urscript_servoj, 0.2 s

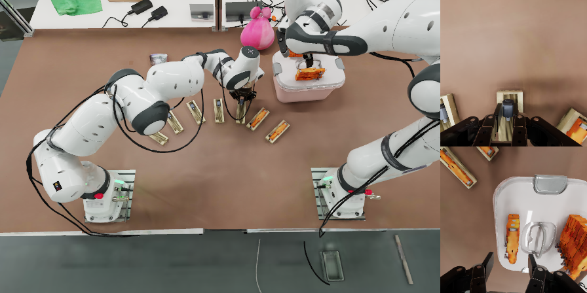R joints 9 -1 20 -120 -23 107 -56, 477 -370 279, 3 -43 -90, 100 8 0, 53. L joints -61 56 7 -68 -6 124 -45, 429 -105 37, 3 1 -100, -16 -99 -1, 17. Camera -233 21 1052, 38 -1 -93, -2 -100 0
servoj([0.1498, -0.0257, 0.3505, -2.0973, -0.4073, 1.8752, -0.9746]) # right
rq_move(95) # right
servoj([-1.0636, 0.9811, 0.1207, -1.1802, -0.1079, 2.1707, -0.7905]) # left
rq_move(202) # left

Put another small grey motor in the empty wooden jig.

servoj([0.1497, -0.0225, 0.3487, -2.0967, -0.4084, 1.8771, -0.9747]) # right
rq_move(97) # right
servoj([-1.0496, 0.9832, 0.1096, -1.1703, -0.1301, 2.1563, -0.7972]) # left
rq_move(255) # left
